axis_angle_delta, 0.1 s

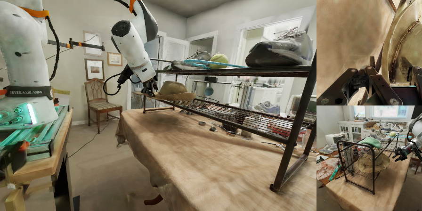R 502 -61 201, 61 45 -65, 52 38 76, 44. Camera 190 -673 275, 47 86 -21, 88 -47 5

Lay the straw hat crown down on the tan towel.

position: 1.1 0.9 -1.2; gripper: 4.5
